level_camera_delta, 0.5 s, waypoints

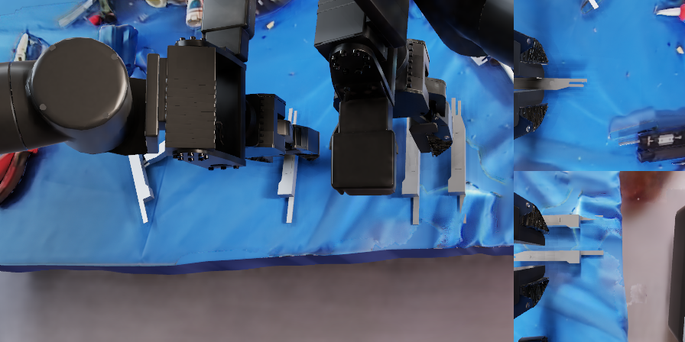R -85 663 336, -1 100 0, -99 -1 13, 24. L -227 689 369, 3 97 26, 99 0 -12, 14. Camera 708, -33 84 43, 93 36 0

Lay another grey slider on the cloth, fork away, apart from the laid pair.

R499500500500499499501 L500503498499500500511
